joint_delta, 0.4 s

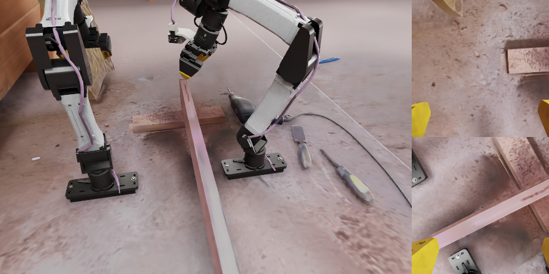R joints 44 67 88 -87 -7 -16, 144 -63 297, 21 36 -91, 88 -47 1, 89. L joints 4 76 96 -84 3 4, 273 239 311, 44 -2 -90, -3 -100 1, 94. Camera -666 57 632, 80 -16 -58, -20 -98 0

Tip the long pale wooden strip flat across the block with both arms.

R677470476508507543497 L396493482492446392495
